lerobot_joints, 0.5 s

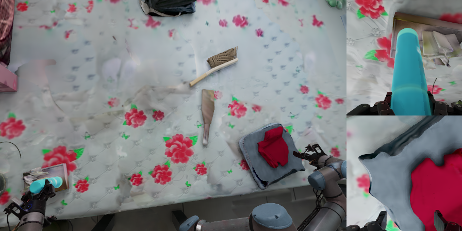R joints 25 -53 70 -118 -76 -53, 507 -924 156, 30 -5 -95, 18 98 0, 75. L joints 77 -124 151 -156 -66 -26, 387 465 219, 65 27 -71, -38 93 0, 55. Camera 458 -4 1242, 25 -14 -96, -2 -99 14
{"right_j1.pos": 24.7, "right_j2.pos": -52.8, "right_j3.pos": 70.3, "right_j4.pos": -117.5, "right_j5.pos": -75.6, "right_j6.pos": -52.7, "right_grip.pos": 85, "left_j1.pos": 77.4, "left_j2.pos": -124.0, "left_j3.pos": 151.1, "left_j4.pos": -155.9, "left_j5.pos": -66.3, "left_j6.pos": -26.0, "left_grip.pos": 63}

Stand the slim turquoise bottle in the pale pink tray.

{"right_j1.pos": 24.7, "right_j2.pos": -52.8, "right_j3.pos": 70.3, "right_j4.pos": -117.5, "right_j5.pos": -75.6, "right_j6.pos": -52.7, "right_grip.pos": 85, "left_j1.pos": 77.4, "left_j2.pos": -120.1, "left_j3.pos": 154.6, "left_j4.pos": -163.4, "left_j5.pos": -66.3, "left_j6.pos": -26.0, "left_grip.pos": 17}
